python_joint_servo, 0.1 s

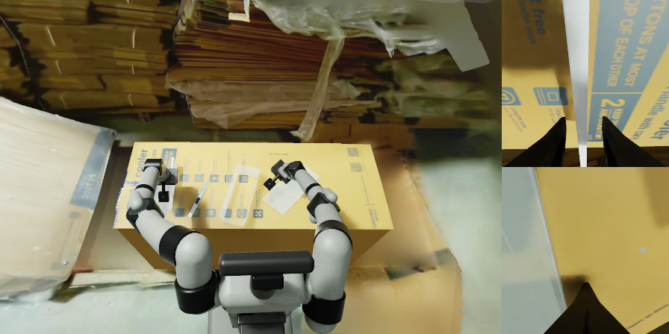R joints -43 9 -44 -36 -66 -17 -41, 596 -143 13, 33 1 -95, 70 68 24, 0. L joints -49 36 -50 -48 -112 -46 2, 532 369 82, 34 1 -94, -2 100 1, 30. Camera -155 47 1221, 55 -3 -83, -2 -100 2
right.servo_j([-0.753, 0.152, -0.768, -0.633, -1.147, -0.293, -0.724])
right.gripper.move(0.000)
left.servo_j([-0.863, 0.627, -0.880, -0.846, -1.958, -0.800, 0.032])
left.gripper.move(0.030)

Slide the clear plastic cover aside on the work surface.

right.servo_j([-0.758, 0.170, -0.804, -0.646, -1.115, -0.287, -0.717])
left.servo_j([-0.870, 0.644, -0.887, -0.869, -1.935, -0.807, 0.021])
left.gripper.move(0.031)
